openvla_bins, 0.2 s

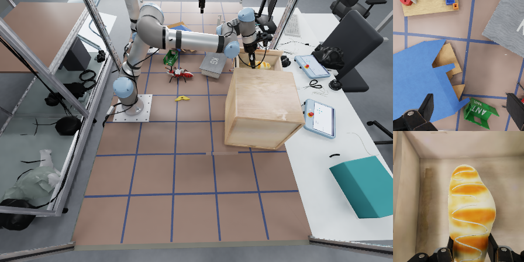R 360 -420 1057, 38 49 78, -11 86 -49, 42. L 33 -897 1243, -5 52 85, 13 85 -51, 89. Camera 993, 2 -49 -87

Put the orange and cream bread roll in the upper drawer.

128 131 134 128 128 128 10 128 128 128 128 128 128 255
